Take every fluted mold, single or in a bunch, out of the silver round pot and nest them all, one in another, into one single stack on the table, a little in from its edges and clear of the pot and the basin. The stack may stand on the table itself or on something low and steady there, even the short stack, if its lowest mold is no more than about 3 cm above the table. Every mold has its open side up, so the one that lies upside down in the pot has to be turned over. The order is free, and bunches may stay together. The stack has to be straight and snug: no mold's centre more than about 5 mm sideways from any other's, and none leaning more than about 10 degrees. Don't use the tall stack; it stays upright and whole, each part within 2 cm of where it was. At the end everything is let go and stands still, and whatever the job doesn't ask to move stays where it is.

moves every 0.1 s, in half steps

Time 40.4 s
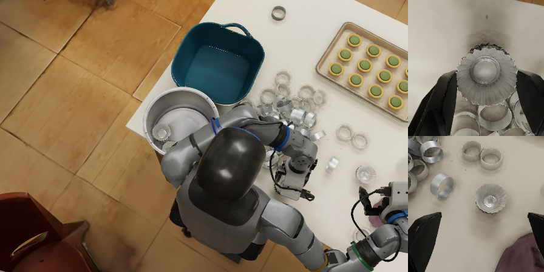C570 R615767309495561579600506501082e579753257 L560782314490597477407499536050e524716334

L495508503
L495508503
L495508503
L495508503
L496506501
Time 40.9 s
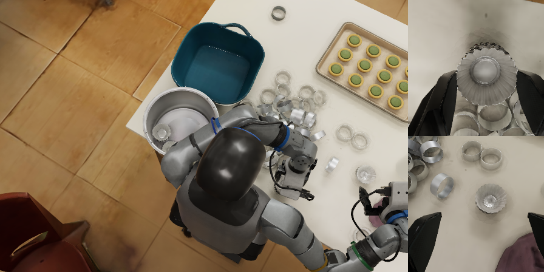C570 R615767309495561579600506501082e579753257 L560783314490597477407499536050e525716334

L497504500
L497504500
hold
hold
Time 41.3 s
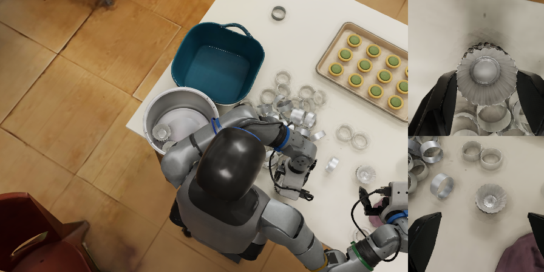C570 R615767309495561579600506501082e579753257 L559784314489597477407498536050e525716334

hold
hold
L500500500500500500514
L500500500500500500514
L500500500500500500513
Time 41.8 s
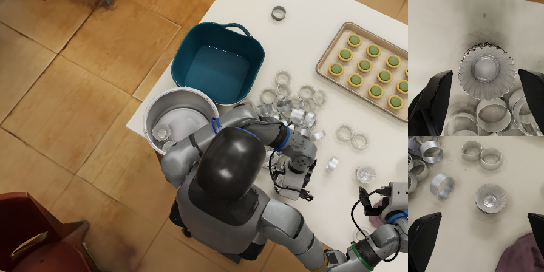C570 R615767309495561579600506501082e579753257 L559784314489597477407498536062e525716334

hold
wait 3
L500480500
L500460500
L504436527498494497500
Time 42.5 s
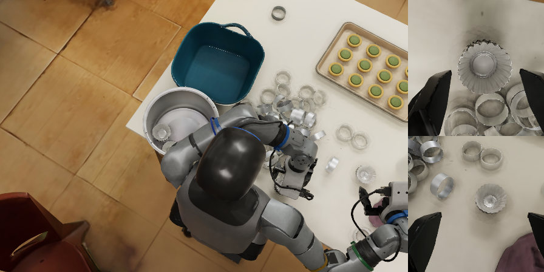C570 R615767309495561579600506501082e579753257 L559780315489597479407498536064e523714335

L508422553494488492500
L499424589488480486500
L491430609489476484500
L464442616487474485500
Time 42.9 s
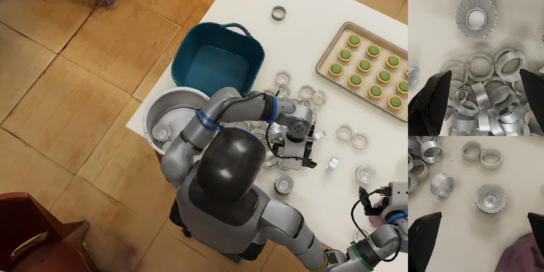C570 R615767309495561579600506501082e579753257 L558768331501596471403508523064e513710344

L440452610486476488500
L413458595485476489500
L395464580483478490500
L380472559484480491500
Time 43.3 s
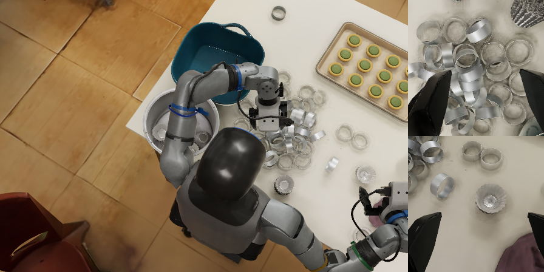C570 R615767309495561579600506501082e579753257 L543760350514592463401516503064e493708353

L375472548486480490500
L369480533486478490500e358516496
L366488525486476488500e355534481
L368506509488474486500
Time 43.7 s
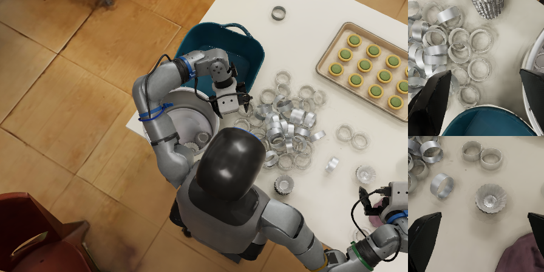C570 R615767309495561579600506501082e579753257 L519757357529586458405524482064e468712352

L368520499489472488500
L379546480488466496500
L389568467482460503500
L425592448478462520500
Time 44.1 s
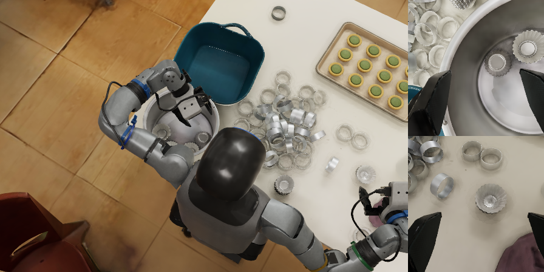C570 R615767309495561579600506501082e579753257 L497766355544580460414525455064e447724340

L454602437473464531500
L478594433477472533500
L484580435482474527500e491496480
L491556448489482520500e495484486
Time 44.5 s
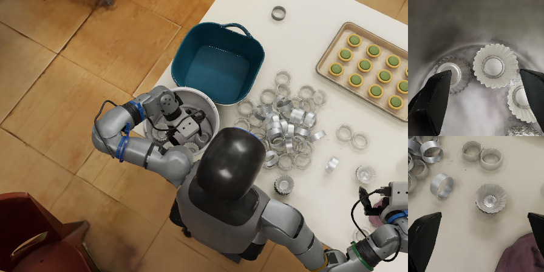C570 R615767309495561579600506501082e579753257 L491783343538581455423500436064e443730333

L496534463498490511500
L510506493507498500500
L504502492
L504500495
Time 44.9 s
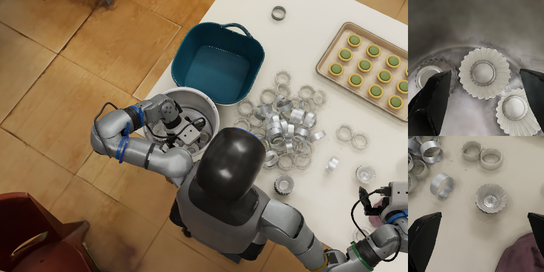C570 R615767309495561579600506501082e579753257 L491785341537582457426499433064e442729332

L504498495
L503498493
L503498493
L501498494
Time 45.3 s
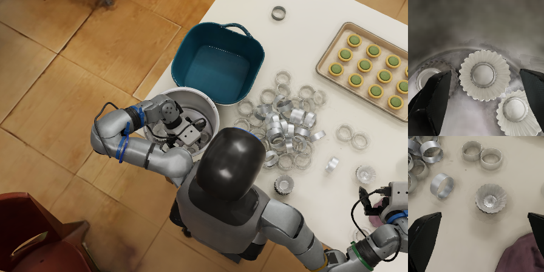C570 R615767309495561579600506501082e579753257 L491785341537582457425499433064e442728332

hold
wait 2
L502504499
L502510499
L499514498
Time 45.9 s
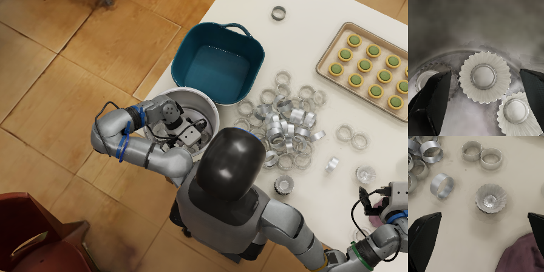C570 R615767309495561579600506501082e579753257 L492786340537582457425499434064e443728333

L497514500
L497514500
L500510500
L500512500
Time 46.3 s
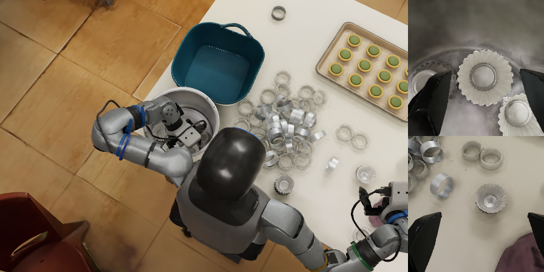C570 R615767309495561579600506501082e579753257 L492788340537582457425499434064e443728334

L500512500
L497514500
L497514500
L497514500e506490513
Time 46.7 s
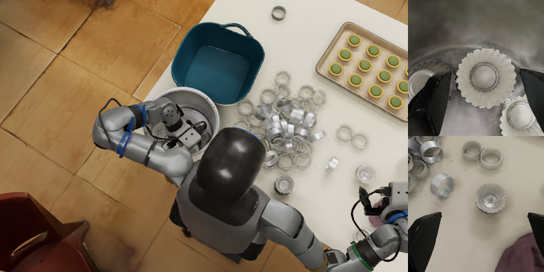C570 R615767309495561579600506501082e579753257 L491790340537582456425498434064e444727335

L497512500e506490513
L502508506
L508500511507500495500
L504500509
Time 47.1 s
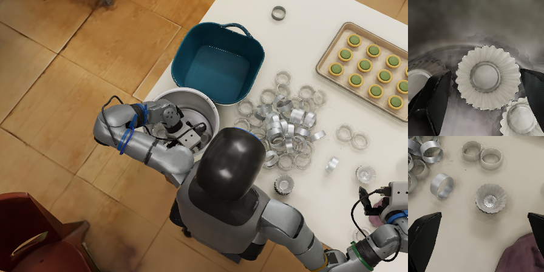C570 R615767309495561579600506501082e579753257 L491791340537582456425498434064e445726337

L501502504
hold
hold
hold
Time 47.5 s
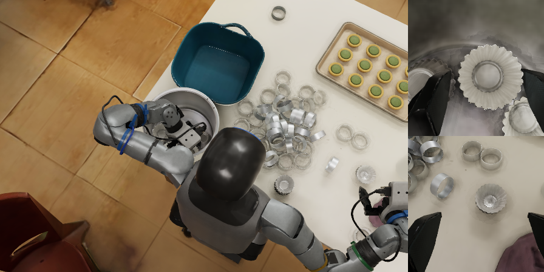C570 R615767309495561579600506501082e579753257 L491791340537582457425499434064e445726337

hold
L499500498498500501460
L500500500498500501460
L500500500498500501460
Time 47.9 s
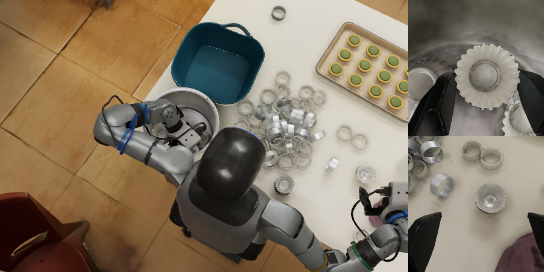C570 R615767309495561579600506501082e579753257 L491791340537582457425499434052e445726337

L498500501501500502460
L498500501501498502460
L500482503
L500462503
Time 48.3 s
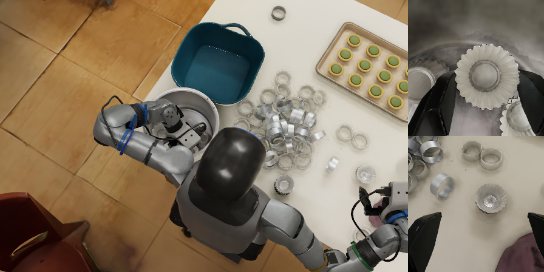C570 R615767309495561579600506501082e579753257 L491790340535583457425498434052e445726337

L515430521505502494490
L531410537506506488490
L539390553508510480490
L542380561510508476490
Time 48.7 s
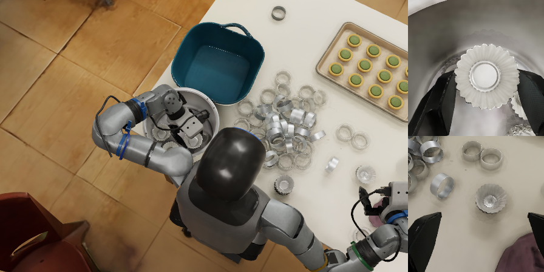C570 R615767309495561579600506501082e579753257 L495776347539582459422505437052e444726335

L554372560513512469490
L562370554515516465490
L591398539509524474490
L615426529503530483490
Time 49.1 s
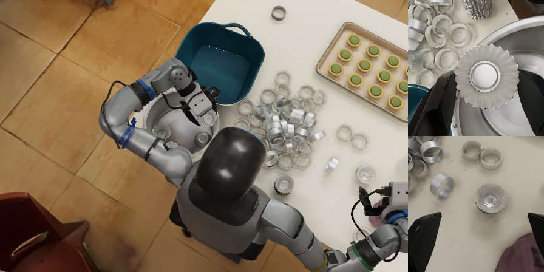C570 R615767309495561579600506501082e579753257 L507759355544579457416518449052e451723344

L634464511497532495490
L640480502496528501490
L639496483496528505490
L638500474497526507490
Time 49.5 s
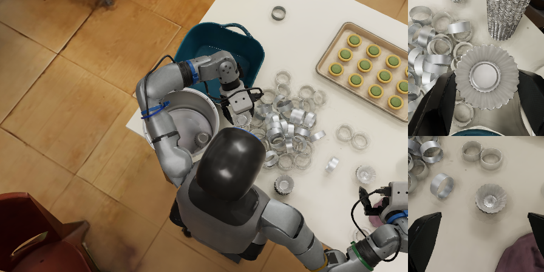C570 R615767309495561579600506501082e579753257 L530759353527580447406512469052e474718358

L631506457499524506490
L626508446500522503490
L607512430501520502490
L595516419501520502490
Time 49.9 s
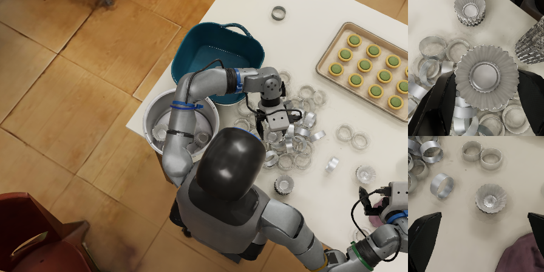C570 R615767309495561579600506501082e579753257 L550764341512582444401505486052e498719358

L569516420501516502490
L551514423501516502490
L530506445500510500490
L522502455499508498490
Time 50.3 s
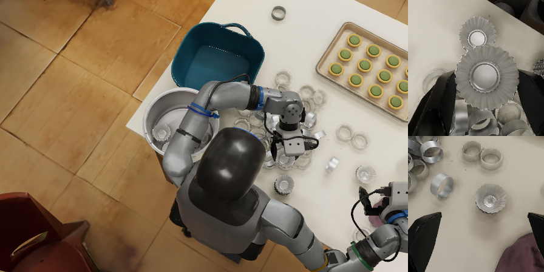C570 R615767309495561579600506501082e579753257 L557769328502583444400500497052e510721354

L515492480
L513488491
L510484500
L509484499
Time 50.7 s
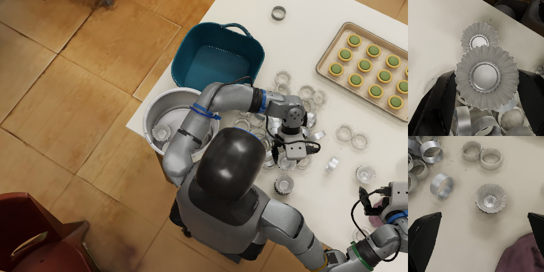C570 R615767309495561579600506501082e579753257 L558770326501583444400500498052e511721353

L509484499
L509484499
L507488500
L506490501
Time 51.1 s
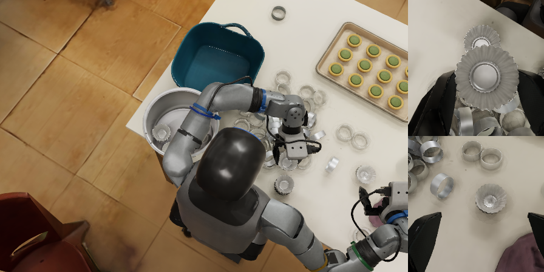C570 R615767309495561579600506501082e579753257 L558769326503582443400501498052e511721353

L503494500
L501496502
hold
hold
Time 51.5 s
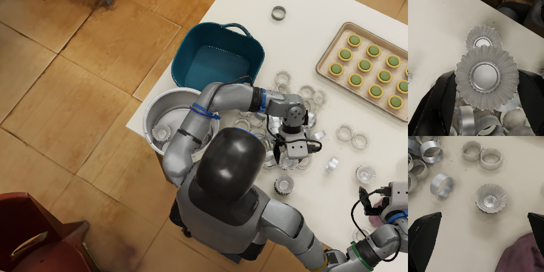C570 R615767309495561579600506501082e579753257 L559768326503582443400502497052e511721353

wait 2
L502504482498504501490
L506510464500508503490
L506522445499512506490
L505532441502514506490
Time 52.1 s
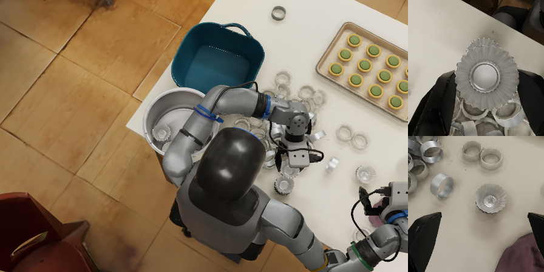C570 R615767309495561579600506501082e579753257 L560770319499582443400501503052e514722351

L498542452501512504490
L494548463501512504490
L491552484502508503490
L493552493502508503490
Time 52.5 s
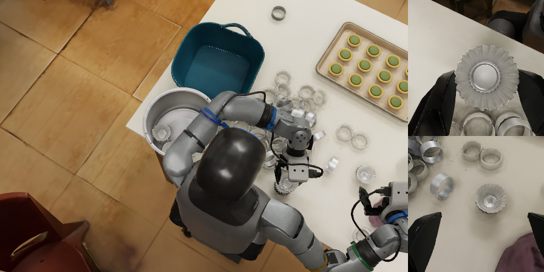C570 R615767309495561579600506501082e579753257 L559777313494582443400499509052e518725348

L497542502
L498536504
L498524504
L497516502
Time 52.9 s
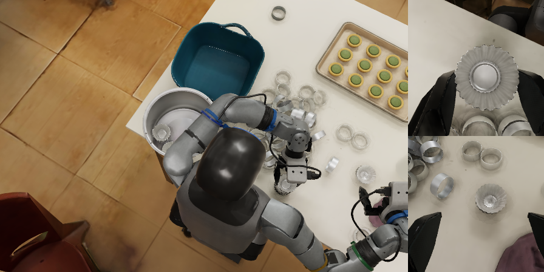C570 R615767309495561579600506501082e579753257 L559781313494582443400499510052e519728348

L497510500
L497510500
L496510501
L496510501
L496508501
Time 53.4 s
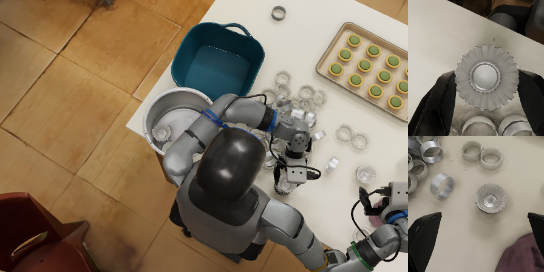C570 R615767309495561579600506501082e579753257 L559781313493582443401499510052e519728348

L497504500
hold
hold
hold
L500502500500500500514
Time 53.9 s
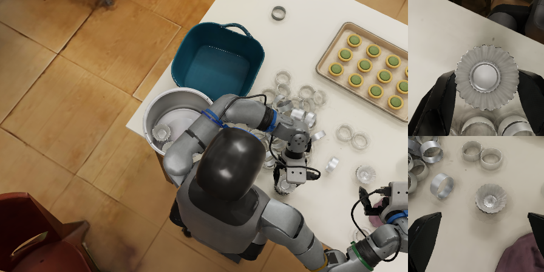C570 R615767309495561579600506501082e579753257 L559782313493582443401499510052e519728348

L500502500500500500513
L500500500500500500511
hold
hold
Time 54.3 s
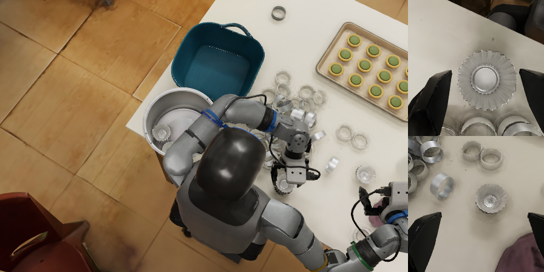C570 R615767309495561579600506501082e579753257 L559782313493582443401498510063e519728348

hold
L500478500
L502458499
L500438524515508497500
L500430549527516493500
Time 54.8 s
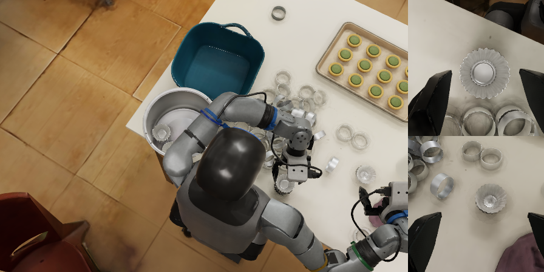C570 R615767309495561579600506501082e579753257 L559776316492585448401498513063e518724348

L494438579544526489500
L493448595553530485500
L487456604557534484500
L481460606560534485500
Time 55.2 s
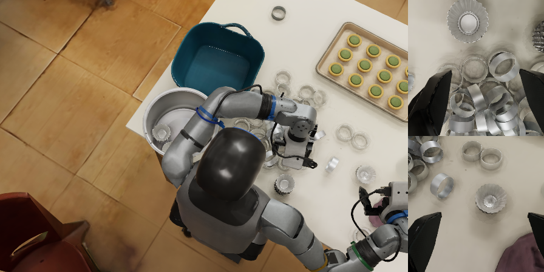C570 R615767309495561579600506501082e579753257 L558766331493597476405500531063e514715347

L472460603559536483500
L463458601558538482500
L447460595553542482500e429440503
L438462592551546482500e413446505
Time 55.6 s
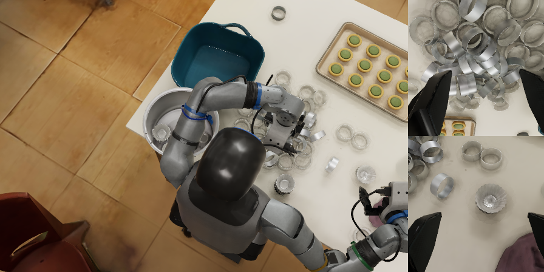C570 R615767309495561579600506501082e579753257 L551758348504599510414498551063e504706349

L411472586545552491500
L393484582539558497500
L376494564533562509500
L366502552528566519500
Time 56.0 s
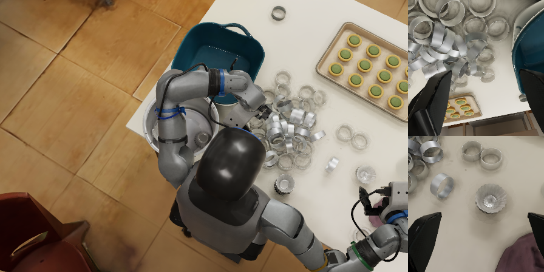C570 R615767309495561579600506501082e579753257 L532755361513596526435488575063e484703351

L357506526521564534500
L353504510517560542500
L359520486508554550500
L360540478501548558500
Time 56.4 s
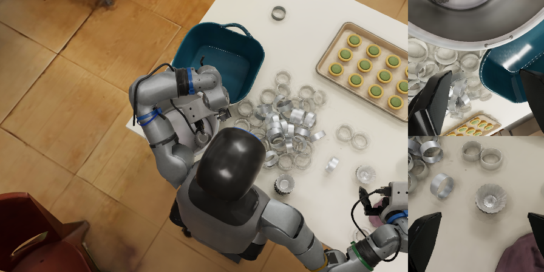C570 R615767309495561579600506501082e579753257 L508757361502595530467472590063e469706350

L374570473495542562500
L385586475489538561500
L397596479482536561500
L404594484480534558500
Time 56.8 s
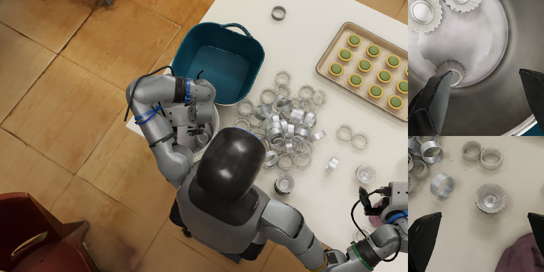C570 R615767309495561579600506501082e579753257 L489772356474593524498474597063e467713353

L410578490477534555500
L413564490476534553500
L425540494479530546500
L433524495481524543500
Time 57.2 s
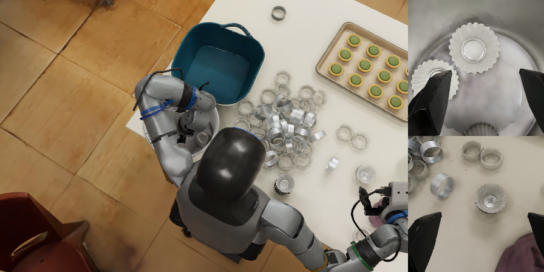C570 R615767309495561579600506501082e579753257 L475782354451585518521491597063e471721358

L449510497486518532500
L457506498488514525500
L472502498491508516500
L484500501496504508500
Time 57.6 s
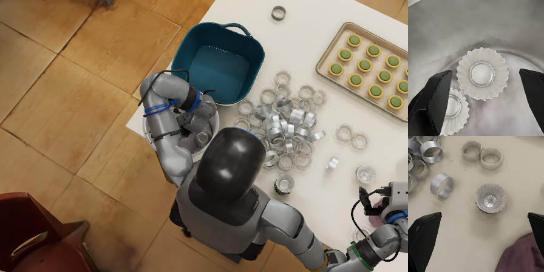C570 R615767309495561579600506501082e579753257 L469783354443580517527500596063e473721359

L492498499
L494498499
L493498497
L494500499
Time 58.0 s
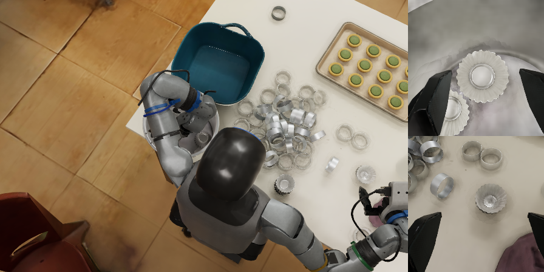C570 R615767309495561579600506501082e579753257 L469783354442580517528500596063e474720359

L496500498
hold
hold
hold
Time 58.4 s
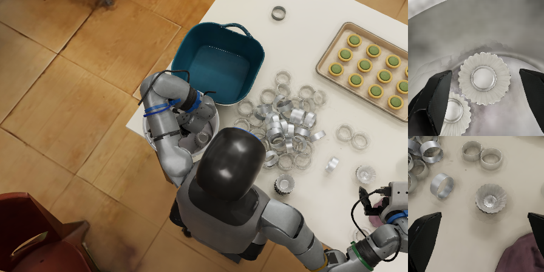C570 R615767309495561579600506501082e579753257 L468783354442579517528501596063e474720359

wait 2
L500504500
L500508500
L499512498
L499514498
L498516497e517496503
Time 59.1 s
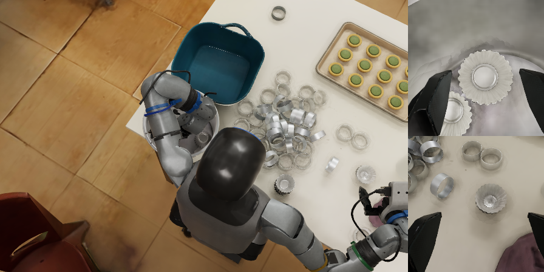C570 R615767309495561579600506501082e579753257 L468785354442580516528501596063e475721359

L496516498e519494503
L497514500
L496514498
L499514498
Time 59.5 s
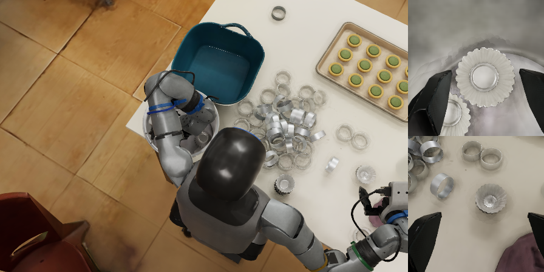C570 R615767309495561579600506501082e579753257 L468787354442580517529500596063e477720360

L497514500
L497514500
L497514500e512506504
L499516498e515506504
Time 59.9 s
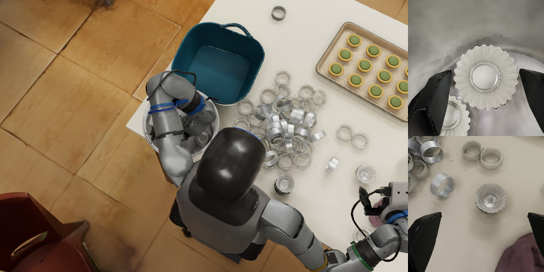C570 R615767309495561579600506501082e579753257 L468789354442580517529500596063e478721360

L496516498
L497514500
L496512498
L497508500
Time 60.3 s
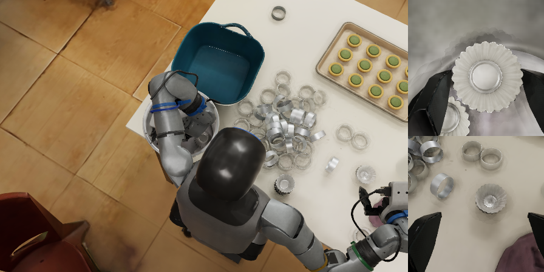C570 R615767309495561579600506501082e579753257 L468791354442580517528500596063e479722361

L496504498
L496502498
L496502498
L495502496
L496502498
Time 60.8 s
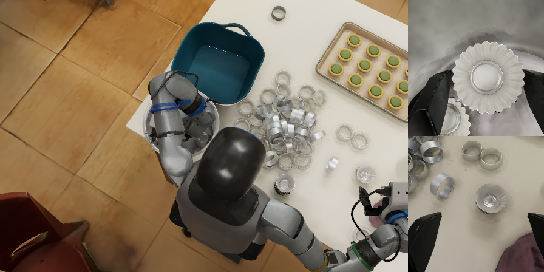C570 R615767309495561579600506501082e579753257 L468791354442580517528501596063e479722361

hold
hold
hold
hold
L500500500501500502460
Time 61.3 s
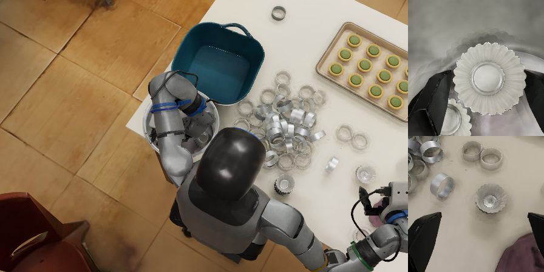C570 R615767309495561579600506501082e579753257 L468791354442579517528501596058e479722361

L500500500501500502460
L502500499500500500460
L500500497499498498460
L502500496499500498460
